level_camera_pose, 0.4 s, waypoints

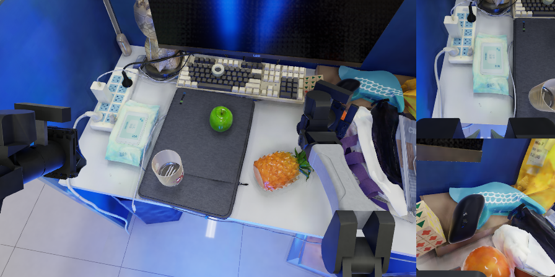R 374 701 450, 72 31 62, 69 -23 -69, 74. L -308 556 243, 10 76 64, 99 -1 -15, 14. Camera 763, -2 88 48, 100 2 0
R593675363572531562569477431074 L423639311510576564599499485014

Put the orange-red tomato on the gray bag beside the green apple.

R593677362569534563572474435074
